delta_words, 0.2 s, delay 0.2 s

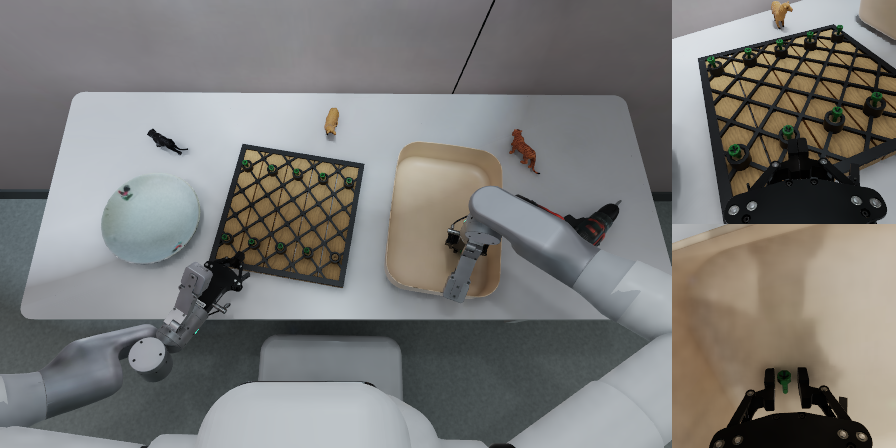R 305 889 236, 14 99 2, -93 13 34, 21. L -199 833 203, 48 31 82, 87 0 -50, 0. Camera 909, 1 95 32, 100 -1 0

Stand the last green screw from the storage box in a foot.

R right 2 down 1 tipaway 0 close 11 L right 0 tipaway 0
